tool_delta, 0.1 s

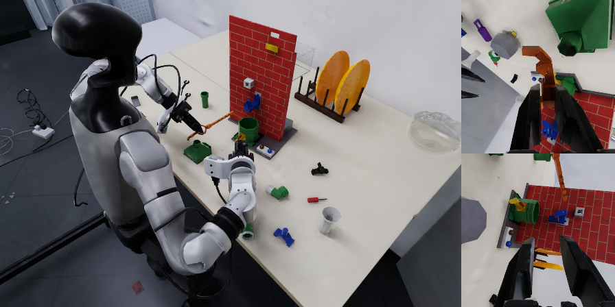R 26 556 560, 1 26 97, -5 -96 26, 25. L -95 585 664, 67 72 -20, -23 46 86, 12. Camera 683, 0 72 70, 100 0 0

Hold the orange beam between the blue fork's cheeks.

R516504514510512464499 L485461537508482505488
